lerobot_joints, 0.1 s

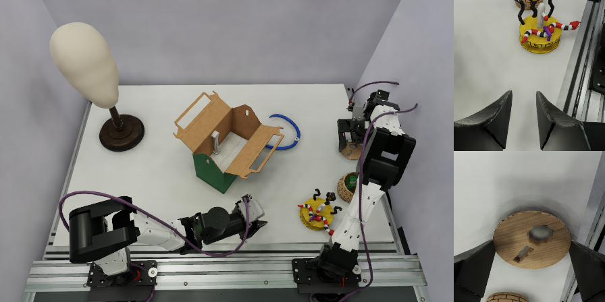R joints -24 135 111 -53 -5 -23, 440 -492 16, 24 1 -97, 1 -100 -1, 89. L joints -75 94 32 50 -7 -1, 135 -113 109, 37 -90 -21, -93 -38 -1, 30. Camera -154 3 952, 53 -1 -85, -1 -100 1
{"right_j1.pos": -23.9, "right_j2.pos": 135.1, "right_j3.pos": 110.5, "right_j4.pos": -53.3, "right_j5.pos": -5.4, "right_j6.pos": -23.1, "right_grip.pos": 92, "left_j1.pos": -74.8, "left_j2.pos": 94.0, "left_j3.pos": 32.2, "left_j4.pos": 49.7, "left_j5.pos": -6.9, "left_j6.pos": -1.1, "left_grip.pos": 31}

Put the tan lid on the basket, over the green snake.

{"right_j1.pos": -23.9, "right_j2.pos": 134.7, "right_j3.pos": 112.0, "right_j4.pos": -55.2, "right_j5.pos": -5.4, "right_j6.pos": -23.1, "right_grip.pos": 77, "left_j1.pos": -74.8, "left_j2.pos": 94.0, "left_j3.pos": 32.2, "left_j4.pos": 49.7, "left_j5.pos": -6.9, "left_j6.pos": -1.1, "left_grip.pos": 31}
